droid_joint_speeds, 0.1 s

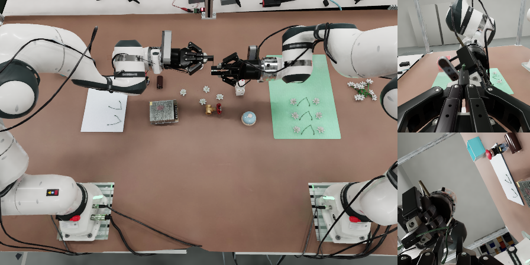R joints 22 24 7 -122 112 108 -33, 467 -13 248, 0 100 -1, -47 -1 -88, 20. L joints 2 28 -34 -116 -105 118 153, 496 3 286, -1 -100 0, -100 1 -9, 3. Camera -53 25 1032, 33 3 -94, 0 -100 -3

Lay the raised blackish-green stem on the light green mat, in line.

[-0.02, 0.00, 0.02, 0.00, 0.00, 0.01, 0.00, 0.77, 0.00, 0.00, 0.00, 0.00, 0.00, 0.00, 0.00, 1.00]
